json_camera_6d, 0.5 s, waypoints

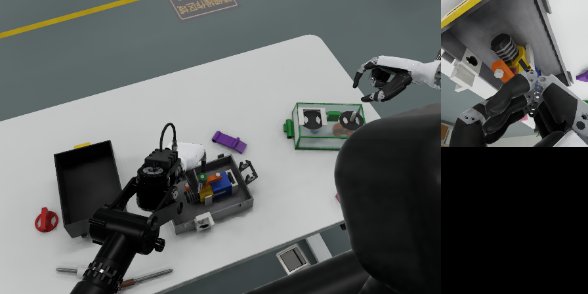R 302 -119 958, -93 35 10, -24 -80 55, 33, tips -68 112 187, -75 169 204, -73 119 151, -92 124 140, -112 129 130. L -41 70 1007, 52 55 66, 13 -81 57, 19, tips 49 116 185, 52 173 195, 53 126 143, 74 131 135, 94 134 126. Camera 968, 0 -56 -83
{"right": {"position": [0.302, -0.119, 0.958], "rotation": [-0.271, -0.490, -0.828, -0.243, -0.798, 0.552], "gripper": 0.033, "thumb": [-0.068, 0.112, 0.187], "index": [-0.075, 0.169, 0.204], "middle": [-0.073, 0.119, 0.151], "ring": [-0.092, 0.124, 0.140], "little": [-0.112, 0.129, 0.130]}, "left": {"position": [-0.041, 0.070, 1.007], "rotation": [-0.845, 0.207, 0.493, 0.132, -0.812, 0.569], "gripper": 0.019, "thumb": [0.049, 0.116, 0.185], "index": [0.052, 0.173, 0.195], "middle": [0.053, 0.126, 0.143], "ring": [0.074, 0.131, 0.135], "little": [0.094, 0.134, 0.126]}}

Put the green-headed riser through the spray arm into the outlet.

{"right": {"position": [0.302, -0.119, 0.957], "rotation": [-0.271, -0.491, -0.828, -0.243, -0.798, 0.552], "gripper": 0.038, "thumb": [-0.068, 0.113, 0.187], "index": [-0.075, 0.168, 0.204], "middle": [-0.073, 0.119, 0.151], "ring": [-0.092, 0.124, 0.140], "little": [-0.112, 0.129, 0.130]}, "left": {"position": [-0.040, 0.072, 1.010], "rotation": [-0.846, 0.207, 0.492, 0.133, -0.811, 0.570], "gripper": 0.000, "thumb": [0.049, 0.116, 0.185], "index": [0.052, 0.172, 0.195], "middle": [0.053, 0.126, 0.143], "ring": [0.074, 0.131, 0.135], "little": [0.094, 0.134, 0.126]}}
